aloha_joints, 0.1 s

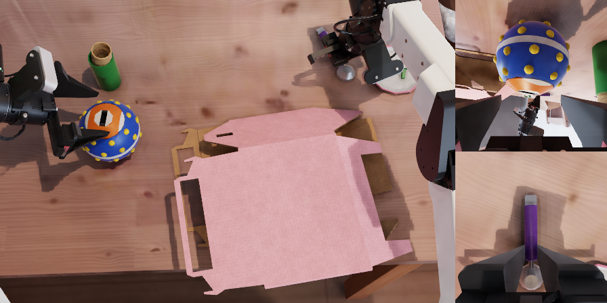R joints 8 148 127 -53 -3 167, 554 -205 16, 27 11 -96, 37 -93 -1, 16. L joints 7 113 81 -52 52 77, 396 221 113, 16 -77 -61, 95 28 -10, 78. Camera -2 29 885, 39 -2 -92, -4 -100 0
[0.131, 1.967, 1.409, -0.906, 0.912, 1.344, 0.89, 0.141, 2.581, 2.225, -0.931, -0.046, 2.913, 0.18]

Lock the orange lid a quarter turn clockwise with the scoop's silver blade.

[0.165, 2.073, 1.489, -1.063, 1.052, 1.612, 0.89, 0.144, 2.585, 2.244, -0.959, -0.039, 2.914, 0.00]
